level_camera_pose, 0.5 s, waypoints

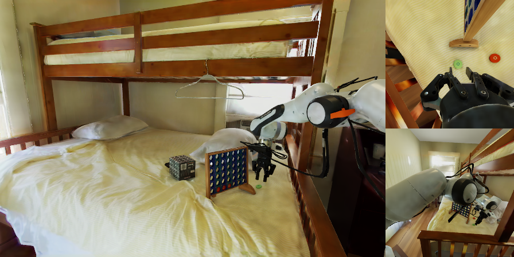R 385 475 960, -18 93 -31, -54 17 82, 47. Camera 523, 0 20 98, 100 -2 0
R596619490482593469446517582047

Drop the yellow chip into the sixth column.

R593619489476591466446517582047
